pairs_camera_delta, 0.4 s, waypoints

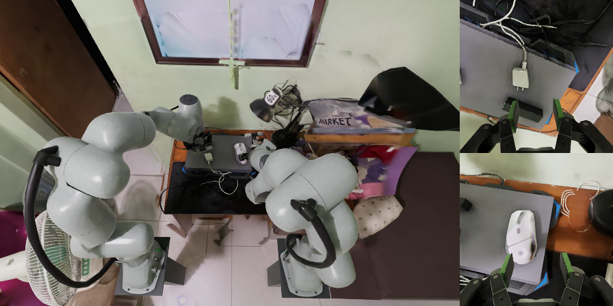R 105 4 1201, -11 -11 99, 99 -15 9, 73. L -151 -24 1189, 1 53 85, -92 33 -19, 56. Camera 1170, -1 -51 -86

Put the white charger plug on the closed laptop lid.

R: position x=+0 y=+0 z=+0 | L: position x=-35 y=-7 z=-40 rotation rx=+0.9 ry=+0.1 rz=+0.5 grip=-1
